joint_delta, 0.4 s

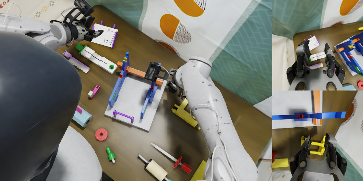R joints 0 -59 -11 -74 -42 -47 36, 512 -104 124, 14 31 -94, 96 20 20, 46. L joints -8 -25 31 -112 -6 29 1, 512 249 203, 79 -21 -57, -26 -97 0, 47. Camera 113 -203 1105, 28 19 -94, 55 -83 0

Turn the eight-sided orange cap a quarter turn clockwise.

R475660497293322661435501 L500500500500500500500501
